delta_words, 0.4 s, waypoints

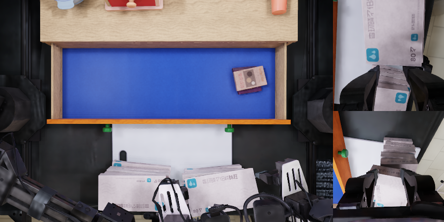R 219 589 -178, -34 94 -5, 16 1 -99, 35. L 35 591 -213, 33 94 7, 18 1 -98, 35. Camera 755, -1 100 -1, 100 1 0

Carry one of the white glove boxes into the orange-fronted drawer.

R left 23 up 13 away 61 tipnear 1 cw 5 tipleft 1 close 1 L left 12 up 15 away 80 ccw 1 tipright 1 close 1
